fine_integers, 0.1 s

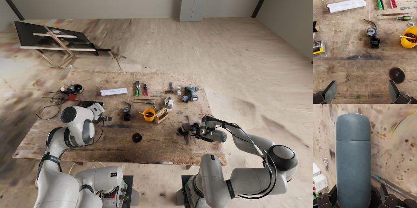R 458 -347 44, 56 37 -74, -76 -12 -64, 76. L 349 358 405, 49 1 -87, -3 -100 -3, 89. Camera -117 -15 1149, 63 1 -78, 0 -100 -1
45800,-34740,4440,-19174,14808,-3047,7575,34901,35807,40531,-30230,632,-7826,8920

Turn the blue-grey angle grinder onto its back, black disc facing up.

46820,-35415,4947,-18897,14917,-3355,3402,34902,35807,40532,-30229,631,-7826,8920
